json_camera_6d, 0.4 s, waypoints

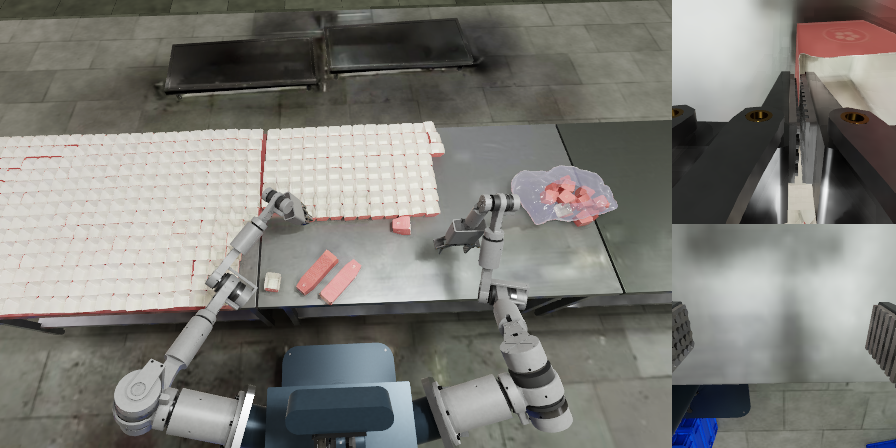R 408 95 1203, 2 47 88, 100 -3 0, 81. L -108 -21 1353, 31 21 93, -26 -92 29, 2. Camera 1256, -1 -43 -90
{"right": {"position": [0.408, 0.095, 1.203], "rotation": [-0.029, -0.884, 0.467, 0.999, -0.035, -0.005], "gripper": 0.081}, "left": {"position": [-0.108, -0.021, 1.353], "rotation": [-0.917, 0.328, 0.229, -0.256, -0.921, 0.294], "gripper": 0.002}}

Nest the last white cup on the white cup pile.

{"right": {"position": [0.408, 0.095, 1.203], "rotation": [-0.029, -0.883, 0.468, 0.999, -0.035, -0.005], "gripper": 0.081}, "left": {"position": [-0.107, -0.022, 1.343], "rotation": [-0.917, 0.327, 0.229, -0.256, -0.921, 0.294], "gripper": 0.003}}
